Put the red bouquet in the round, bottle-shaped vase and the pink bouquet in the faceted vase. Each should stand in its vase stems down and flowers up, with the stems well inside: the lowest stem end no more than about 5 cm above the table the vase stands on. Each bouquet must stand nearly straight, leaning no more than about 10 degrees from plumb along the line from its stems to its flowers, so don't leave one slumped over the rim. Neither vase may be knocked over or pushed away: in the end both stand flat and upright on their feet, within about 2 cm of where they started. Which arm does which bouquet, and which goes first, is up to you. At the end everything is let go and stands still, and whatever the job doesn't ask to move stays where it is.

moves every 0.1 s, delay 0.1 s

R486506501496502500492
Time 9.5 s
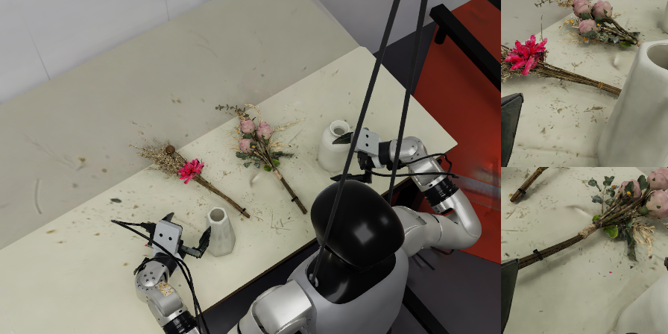C559 R547805433413548516510486598082e608795388 L471807398539521589592496461082e482803323

R472511501491504500492
R466514500489505499495
R465518498487505497491
R464520498487506496491
R466520497487506496495
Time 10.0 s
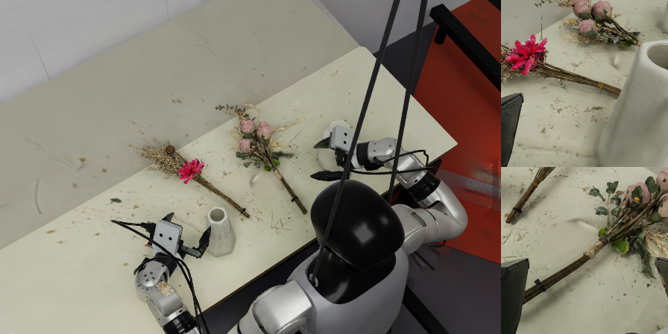C559 R534809435415549516517497599069e602797395 L471807398539521589592496461082e482803323

R466520496487506495490
R465521497487506494491
R467520497488506494495
R468520497488506492490
R466519496489506491490
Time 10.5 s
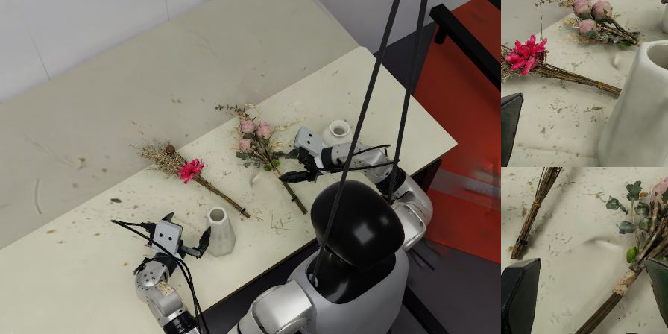C559 R518815434419556515527513596056e586803404 L471807398539521589592496461082e482803323

R468516496490505491495
R469516495490506489491
R467515495491507488491
R471512494493505489495
R477511496494506488500
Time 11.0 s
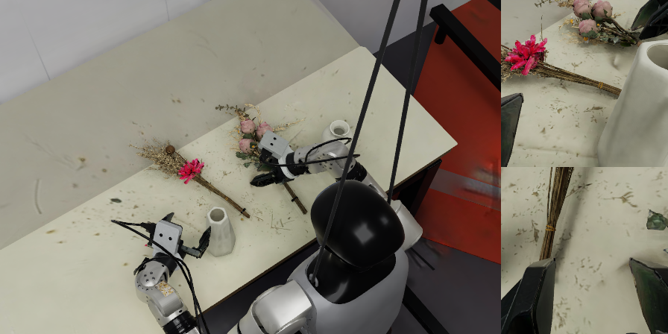C559 R502821432427568511537525589041e566804407 L471807398539521589592496461082e482803323

R478508496495505489500e466489501
R476505494495504490500e467487500
R484503496497503493500
R484501493498502494500
R486498495499502495500
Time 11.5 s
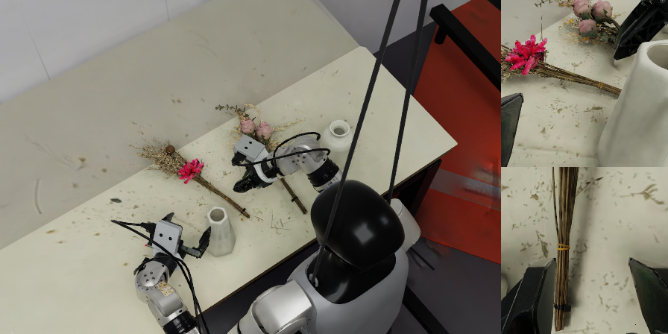C559 R494826430439579510548526583041e552801406 L471807398539521589592496461082e482803323

R486497495499501495500
R490497498500502496500
R490497497501501496500
R489496497501501497500e492490503
R489495498501500497500e493489505
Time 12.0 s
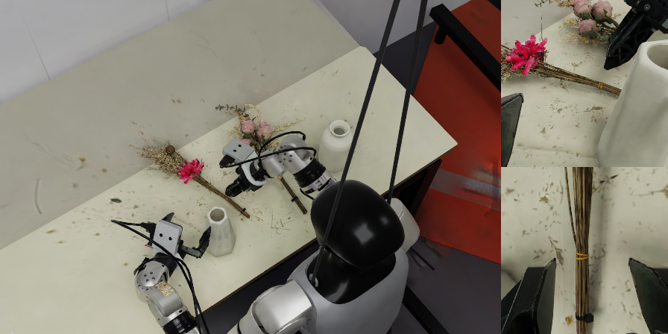C559 R490827429447584510555525580041e545798405 L471807398539521589592496461082e482803323

R486494493500499499500
R489494495
R492493497
R494492500502498501500
R494491499502498501500
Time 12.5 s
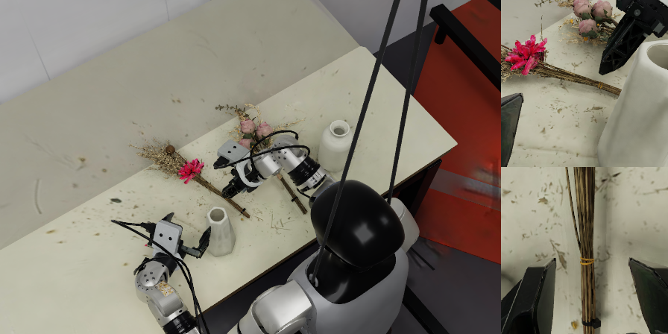C559 R489828427449586509556525579041e544797405 L471807398539521589592496461082e482803323

R494491499502497501500
R493491498503497502500
R495494498502498501500
R497497498
R499498500
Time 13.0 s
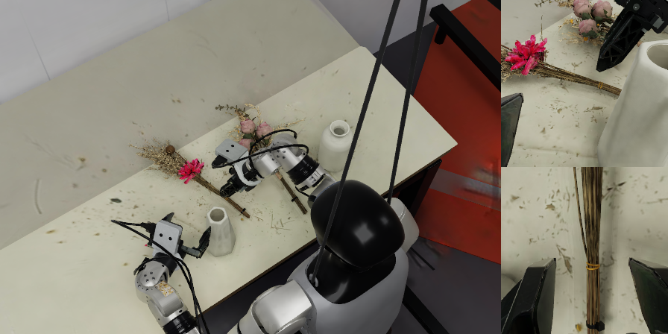C559 R487826427448585510555525580041e543796405 L471807398539521589592496461082e482803323

hold
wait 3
R494508503501501500500
R489515505
R491515506502502500500
R492515506
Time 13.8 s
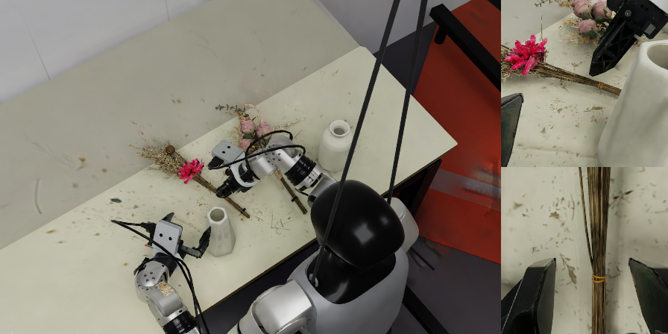C559 R485829428448585511555524580041e543795406 L471807398539521589592496461082e482803323

R492513506501502500500
R494515505501502499500
R496511505
R496509503
R496508503501501500500
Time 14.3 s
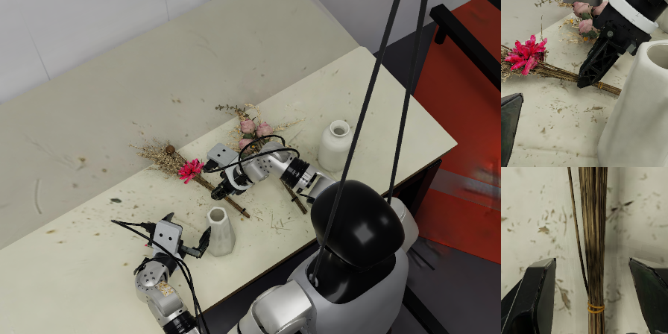C559 R482833429447584512556524579041e542794406 L471807398539521589592496461082e482803323

R496508503
R496508503
R496507503
R498506502
R500504502
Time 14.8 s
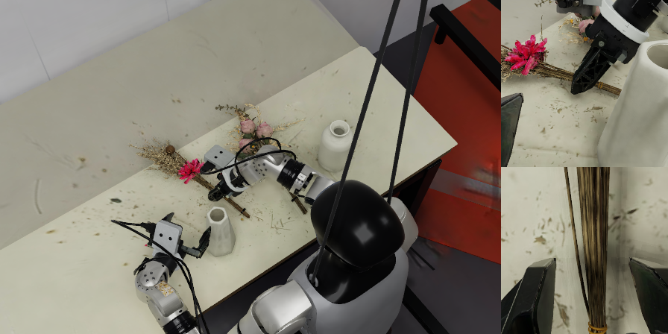C559 R480836430447584512557524579041e540793406 L471807398539521589592496461082e482803323

R500501501501501500460
R500501501501501500460
R500501501501501500475
R501502501500501500487
R501501501500501500488
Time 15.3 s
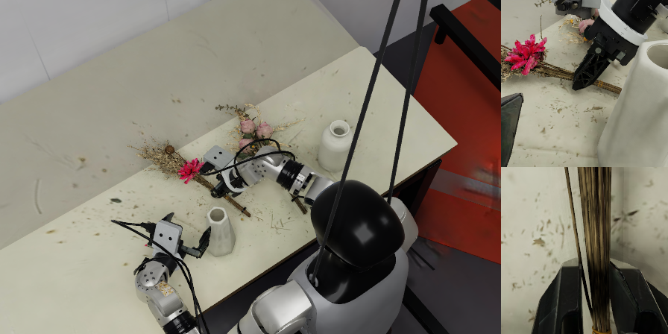C559 R480836430447584513557523579013e540793405 L471807398539521589592496461082e482803323

R501501501500501500488
hold
hold
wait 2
R508497495
R517494490
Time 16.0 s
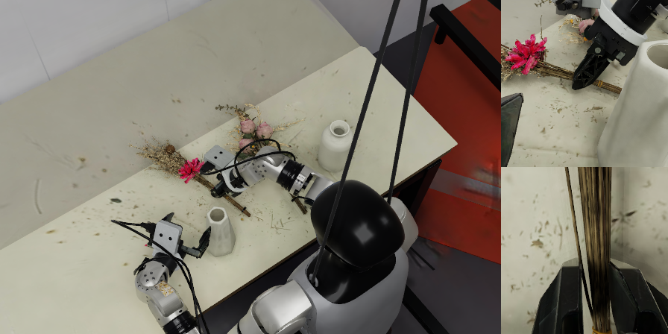C559 R480836430447584514558523578013e541794405 L471807398539521589592496461082e482803323

R523494485
R523495484
R519497487
R516500488
R508500492
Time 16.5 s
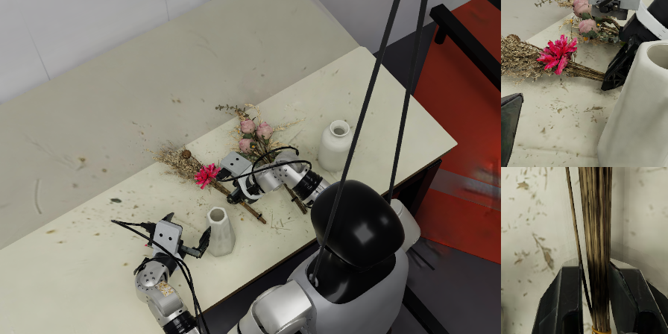C559 R490836426448584515559522578013e547803402 L471807398539521589592496461082e482803323

R503500495
R500500496499498500527
R499500496499498500527
R499500496499498500520
R499500497
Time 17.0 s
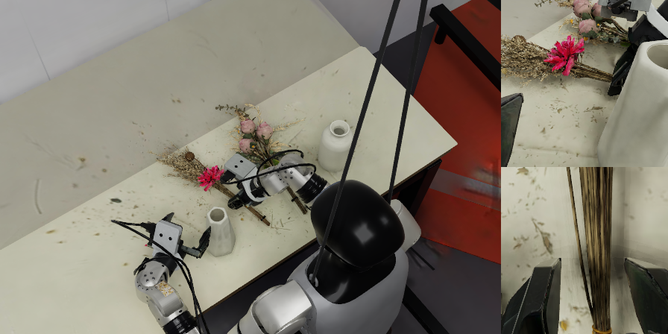C559 R491836425448584515558522578037e549805400 L471807398539521589592496461082e482803323

R499500497
hold
hold
R497487504500501500500
R495474509
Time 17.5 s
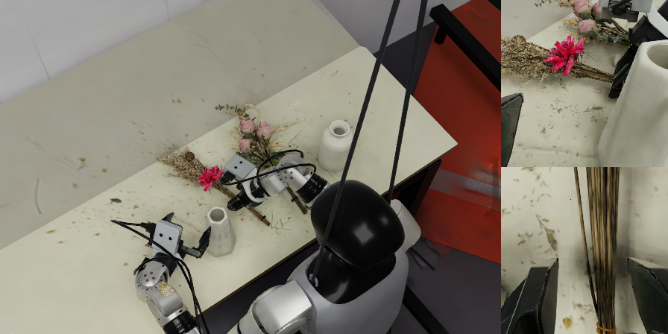C559 R491836424448584514557523579038e549804401 L471807398539521589592496461082e482803323

R495465512500503501500e487482511
R497464512500504501500e487481510
R498477506499503501500
R500490502
hold
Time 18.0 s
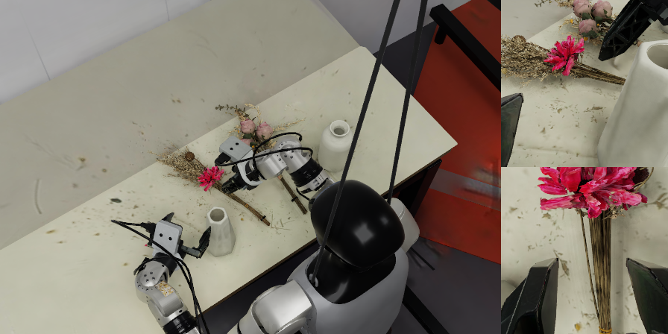C559 R489823428447583517559523577038e543798404 L471807398539521589592496461082e482803323

hold
hold
hold
R493506505498499498500
R488511509498499496500
R490513510498500495500
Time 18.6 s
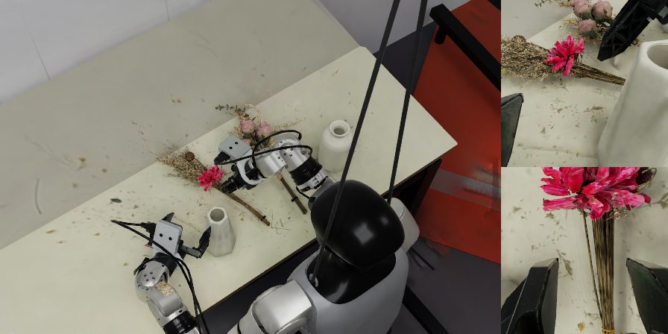C559 R487824430448584514559524577038e543796405 L471807398539521589592496461082e482803323

R493514508499501495500
R494512508499501496500
R494511508500501496500
R497509507
R498508506
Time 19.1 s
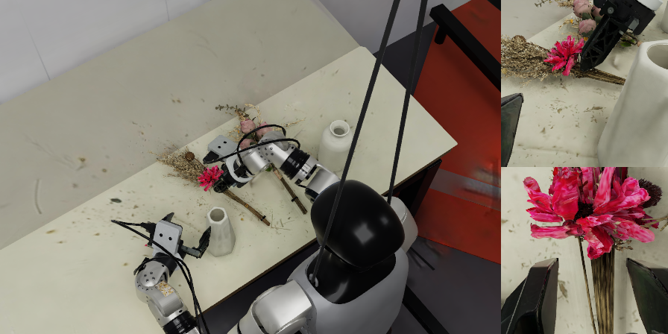C559 R484828431452587512560523577038e541790408 L471807398539521589592496461082e482803323

R497507505500500499500
R496506506
R497507506501500498500
R498507505
R499505504
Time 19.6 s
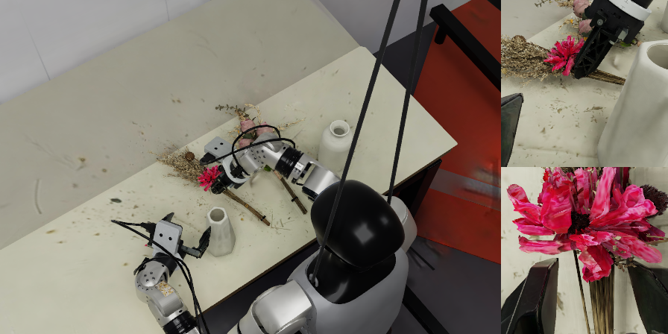C559 R482832432454588510560523577038e539786408 L471807398539521589592496461082e482803323

R500502504
R500499504501501499462
R499498503501501500462
R500498503501501500474
R500499503501500500476
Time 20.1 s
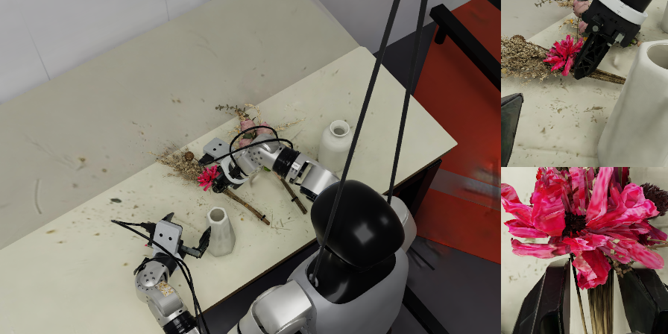C559 R482833432455589511561522576025e538785408 L471807398539521589592496461082e482803323

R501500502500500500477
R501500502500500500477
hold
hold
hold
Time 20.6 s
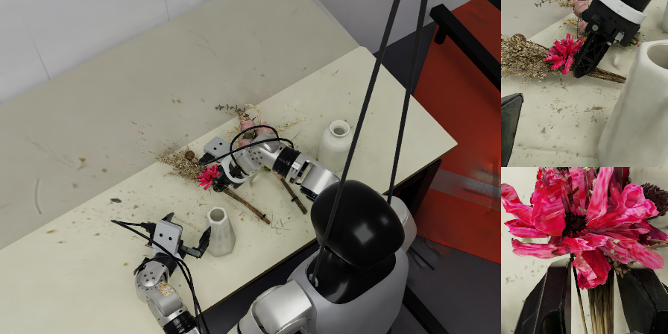C559 R482833433455589511561522576024e539786408 L471807398539521589592496461082e482803323

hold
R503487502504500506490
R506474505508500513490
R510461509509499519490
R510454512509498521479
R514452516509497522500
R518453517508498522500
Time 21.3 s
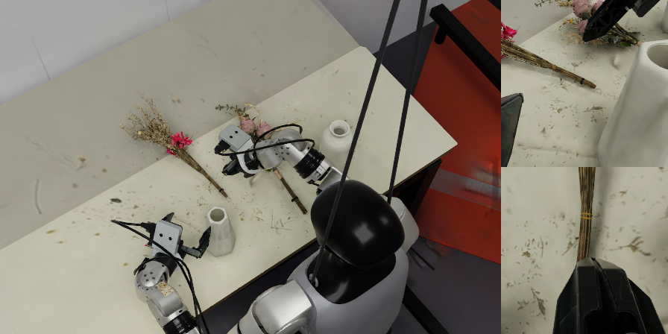C559 R487821438438576522556523579000e548794410 L471807398539521589592496461082e482803323

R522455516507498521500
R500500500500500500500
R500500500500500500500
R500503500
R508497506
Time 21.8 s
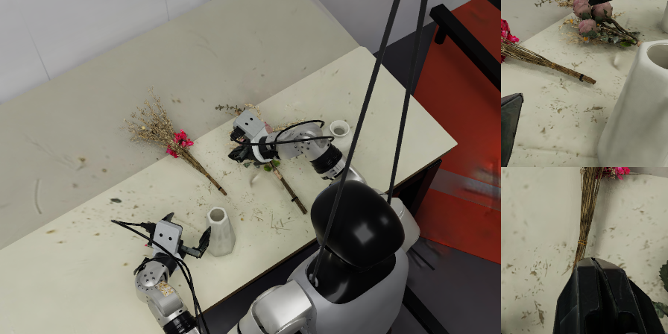C559 R492811443428564527552524582000e555796412 L471807398539521589592496461082e482803323

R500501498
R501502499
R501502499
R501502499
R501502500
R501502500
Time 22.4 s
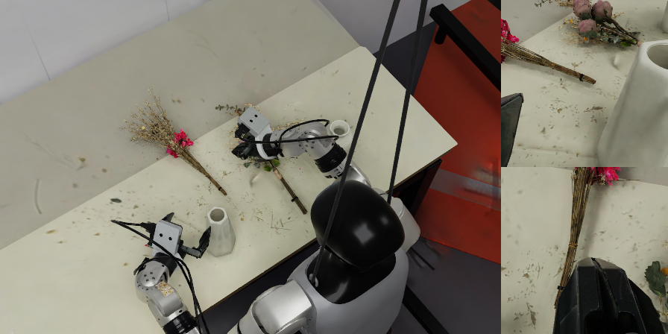C559 R491810443427563527552525582000e556796412 L471807398539521589592496461082e482803323

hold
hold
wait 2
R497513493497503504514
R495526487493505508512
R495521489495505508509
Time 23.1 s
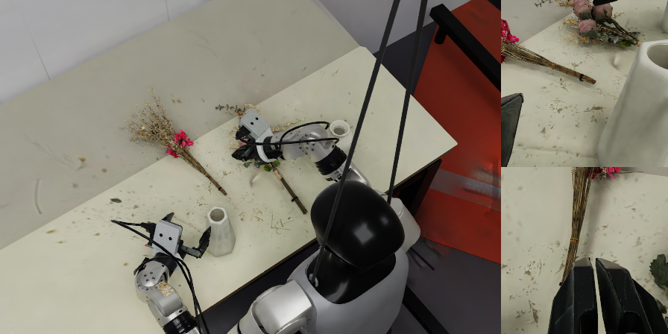C559 R491815441426563525552530580007e557798411 L471807398539521589592496461082e482803323

R495515493497506508513
R494516490497505508513
R494519488496505508507
R496510494499503505500
R496507494500503504500
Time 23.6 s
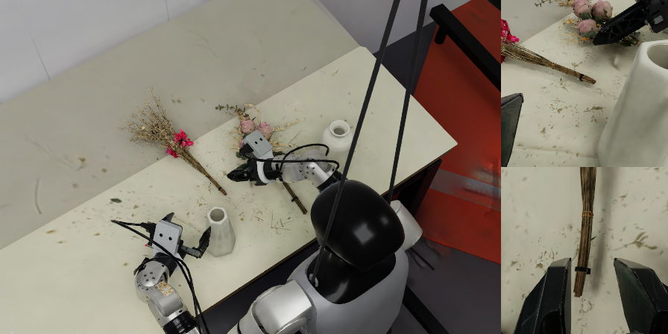C559 R490824436422556526555544571024e560807402 L471807398539521589592496461082e482803323

R497508494499503503500
R498509493499503504500
R498507495499502503500
R498506494
R497506494500501502500
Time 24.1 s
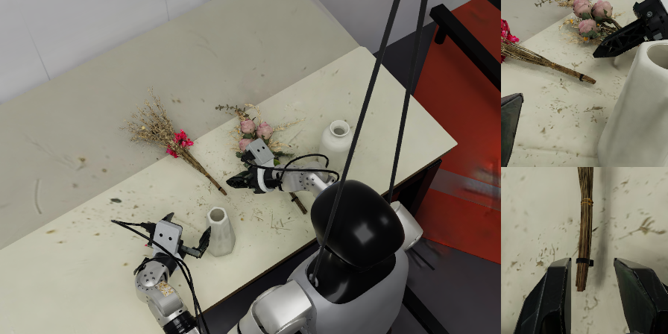C559 R489828434420553528556549567024e561810398 L471807398539521589592496461082e482803323

R498508493499501502500
R498508493499501502500
R498505494
R498503496
R498501497
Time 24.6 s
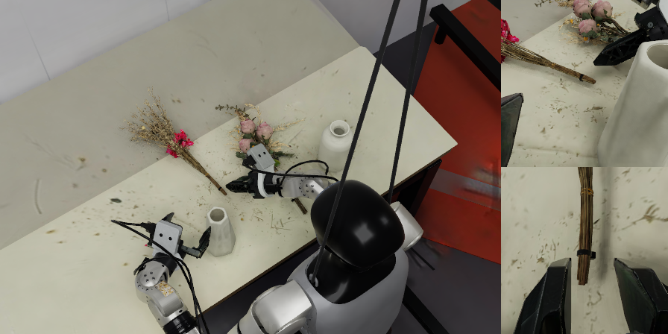C559 R489830433419551530556552565024e561812396 L471807398539521589592496461082e482803323

R499501497
R498501497
R498501496
R499501497
hold
hold
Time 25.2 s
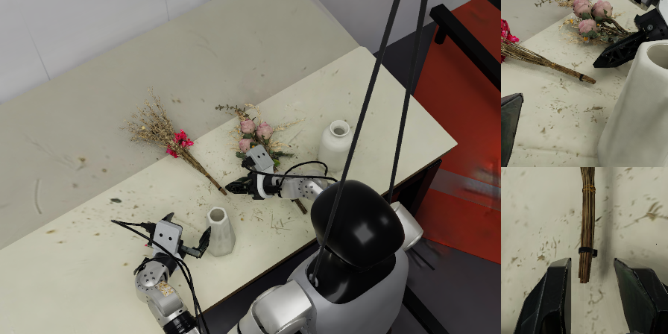C559 R489831432419551529556551565024e561812396 L471807398539521589592496461082e482803323

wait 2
R490503505501501499500
R482507508
R484508509502501498500
R487509508
R488507507
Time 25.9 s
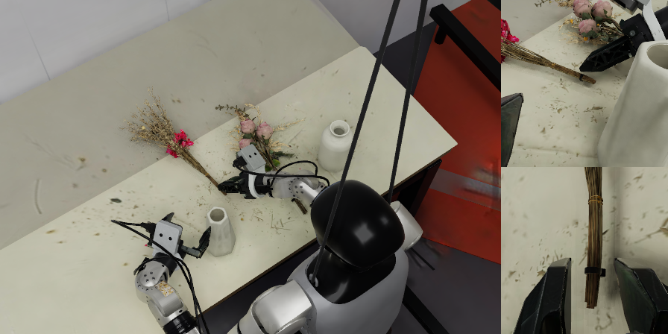C559 R484832434420552530557550566024e557810397 L471807398539521589592496461082e482803323

R488506507501501499500
R491505505
R492505505
R492504504
R492503504
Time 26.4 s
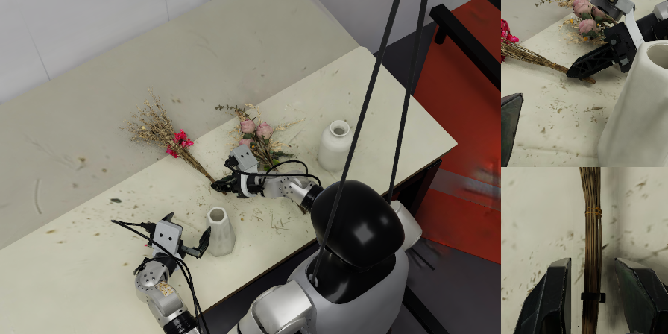C559 R480835436421552531558549565024e553808398 L471807398539521589592496461082e482803323

R493503504
R493503504
R495501503
R497500502
R498499501501500499476
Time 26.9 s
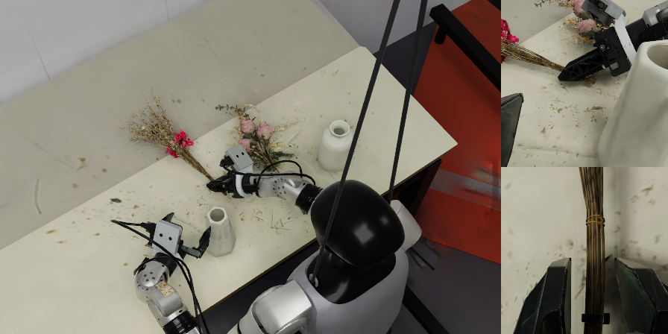C559 R477837437421552531558549565024e550806399 L471807398539521589592496461082e482803323

R499499501501500499476
R499498501501500499489
R498497501501500500491
R499497501501500500491
R499498501501500500491
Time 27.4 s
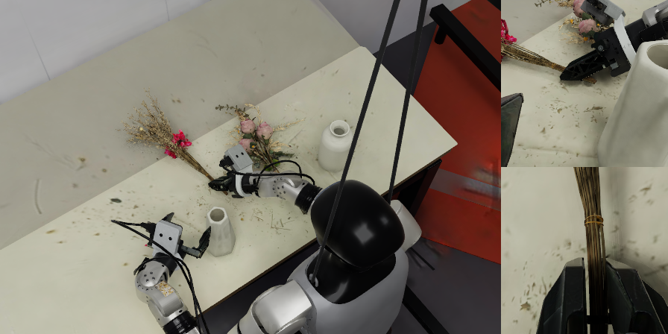C559 R477837438421553532559548565010e550806399 L471807398539521589592496461082e482803323

hold
hold
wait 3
R504493498503499500491
R508486496506498500491
R513483492510497497491
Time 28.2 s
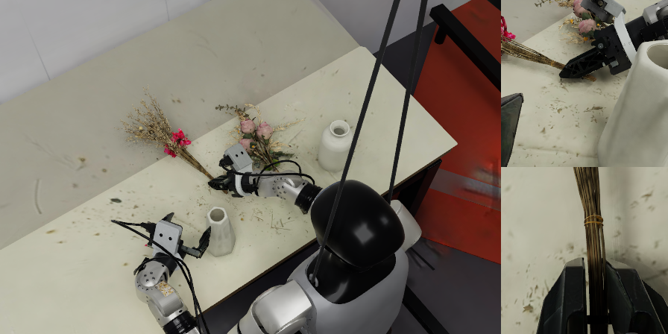C559 R478835438421552533558546567010e551807399 L471807398539521589592496461082e482803323

R517486490513497494491
R518488488516497491491
R519490489518497489491
R519494490518498487491
R518497491518499486491
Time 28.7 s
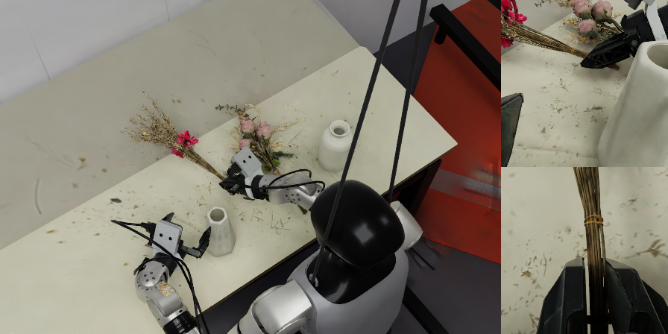C559 R485830434426552541559523577010e558810397 L471807398539521589592496461082e482803323

R518499491517500486491
R518500492517500486491
R519502493518500486491
R518503493518500485491
R518504492518500485491
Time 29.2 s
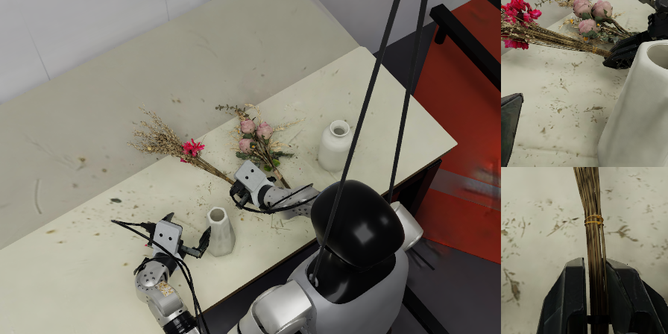C559 R493829430437553556559485580010e562812396 L471807398539521589592496461082e482803323

R518504494518501486491
R518505494518501486491
R518506494518501486491
R518507493518501486491
R518507494518501486491
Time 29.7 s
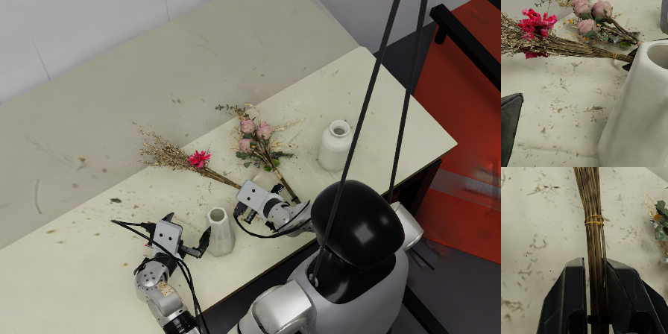C559 R498829427445548569553456573010e564812395 L471807398539521589592496461082e482803323

R517508495517501487491
R517510495516500487491
R516513496512500488491
R515515497509501489491
R511514498504501492491
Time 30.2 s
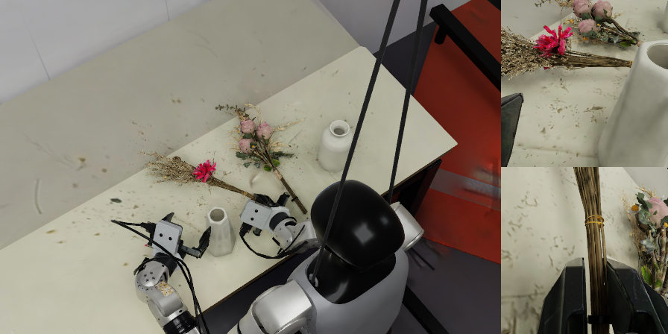C559 R504832425451538579542431559010e566813394 L471807398539521589592496461082e482803323

R509512499501501494491
R508511499499501495521
R508511499498501496521
R507508500499502497515
R505505501
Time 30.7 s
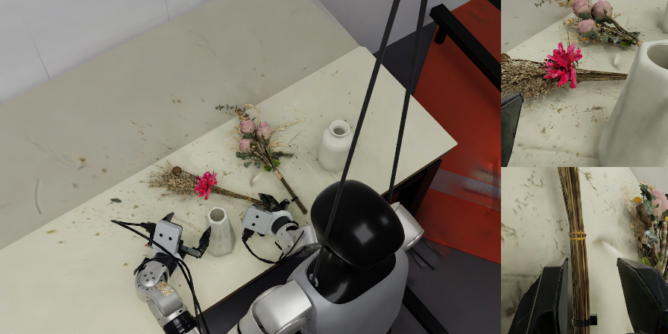C559 R505834424453539579539429558028e567813394 L471807398539521589592496461082e482803323

R503503501
R503501501
R502500501
R504493494
R507486487
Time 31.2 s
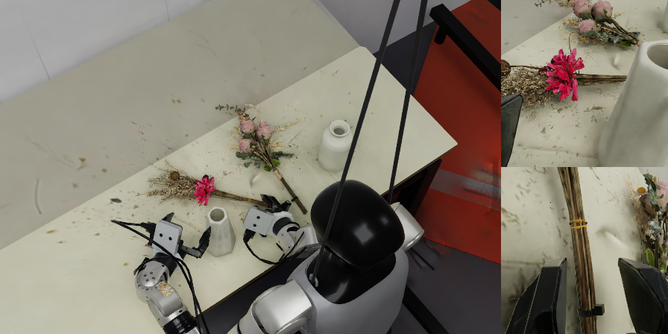C559 R506835424455540580539428558029e567814393 L471807398539521589592496461082e482803323

R505484486496499502500
R502485489494498503500
R494490496488497505500
R489494500483496506500
R484497506480496506500
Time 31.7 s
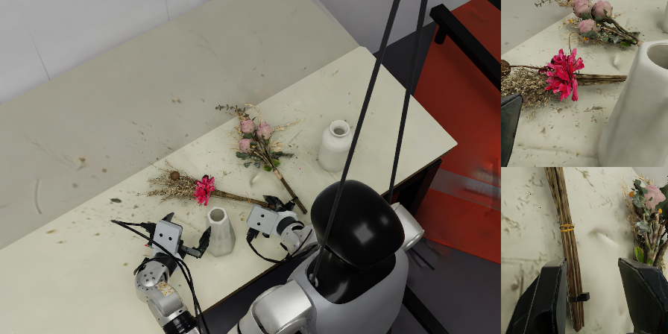C559 R507829421452545575541435564029e567814392 L471807398539521589592496461082e482803323

R482498508478496506500
R483500510477496504505
R484501510476496503505
R485501510476497502505
R485501509475497501500
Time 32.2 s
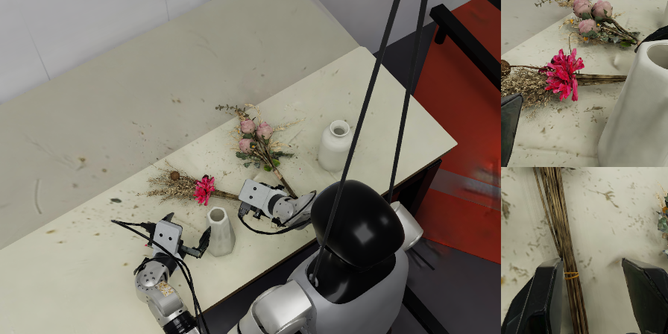C559 R500828425445562556541462583034e562810398 L471807398539521589592496461082e482803323

R487500508475498500500
R488500508475498499500
R490499506475499498500
R490498506475500498500
R492496505475501498500
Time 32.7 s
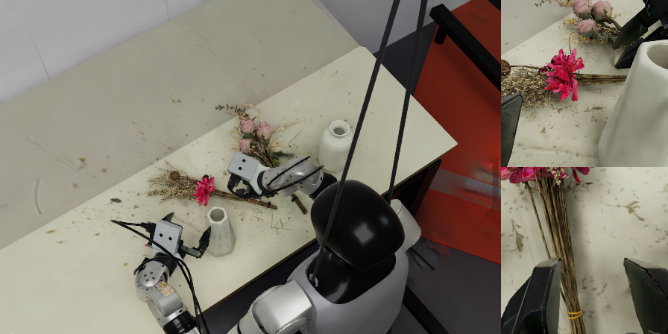C559 R494827430445577531540492591035e554803405 L471807398539521589592496461082e482803323

R492494503475501499500
R493491503475503498500
R492488503475504498500
R494491500483503499500e493473512
R497496498491501501500e500487508
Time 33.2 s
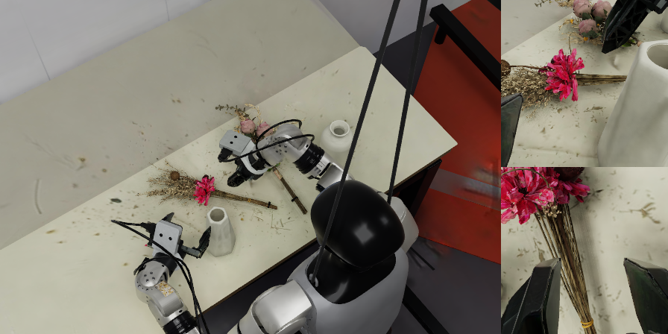C559 R491823432448585506545521587035e547791412 L471807398539521589592496461082e482803323

R497497496497499502500
R495495497
R498495499
R497495499
R497495499
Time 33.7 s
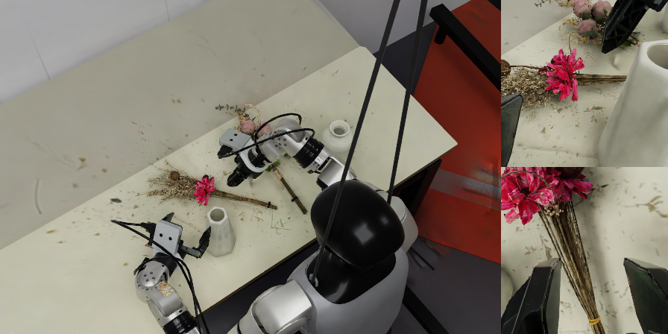C559 R491824432448586502546526585035e547789413 L471807398539521589592496461082e482803323

R498496500
R499497500
hold
hold
hold
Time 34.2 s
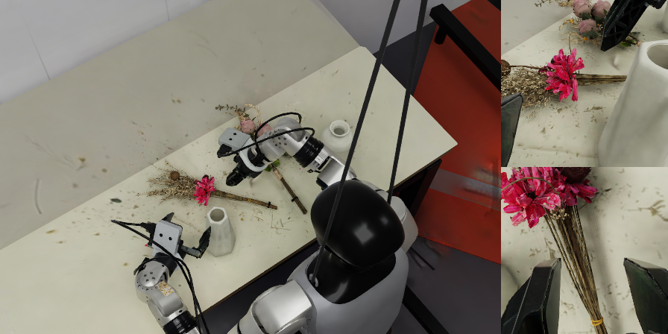C559 R490823432448585501545526585035e547788413 L471807398539521589592496461082e482803323

hold
R498508496504496497500
R496514492507493495500
R496514493508493495500
R496508492510491493500
R497505491511490491500
R498503493509492492500
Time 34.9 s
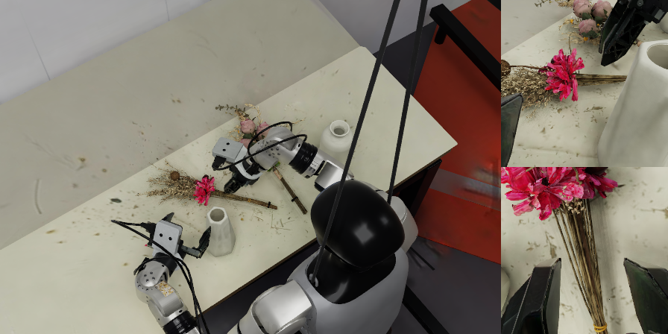C559 R488826428453588505537515592035e545788412 L471807398539521589592496461082e482803323

R497499492510492491500
R494494490512491490500
R496496493510493492500e489487498
R502502500505498495500e497493501
R503505500
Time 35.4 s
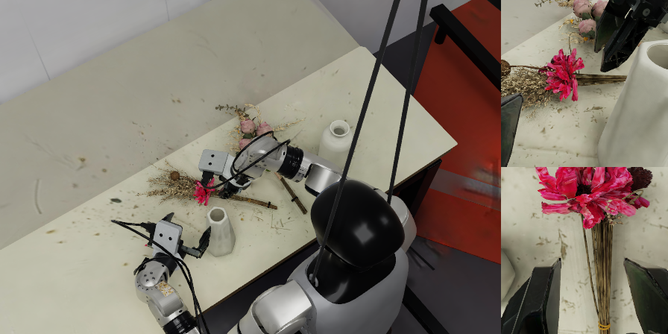C559 R486824425462592513525497597035e540784410 L471807398539521589592496461082e482803323

R500503498
hold
hold
hold
hold
